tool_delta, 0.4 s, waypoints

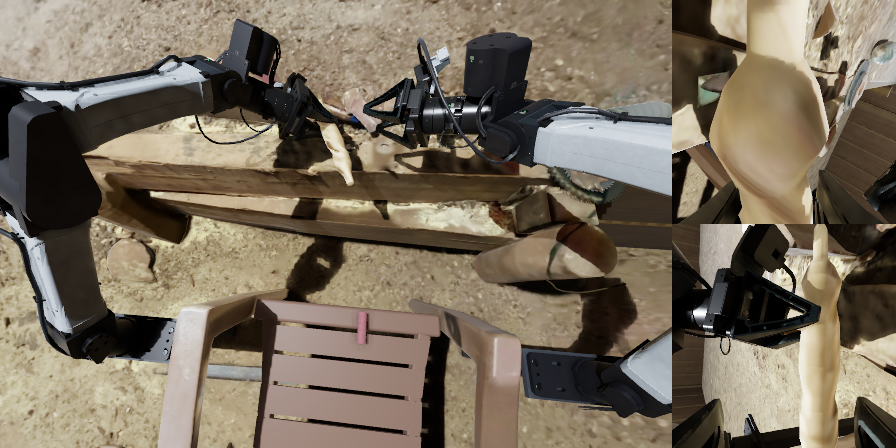R 61 391 348, -88 36 32, 41 90 12, 65. L -38 460 394, 82 58 4, 55 -80 25, 34. Camera 564, -3 94 35, 100 4 0

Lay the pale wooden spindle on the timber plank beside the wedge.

R487508429498494502502 L510505443501521482485
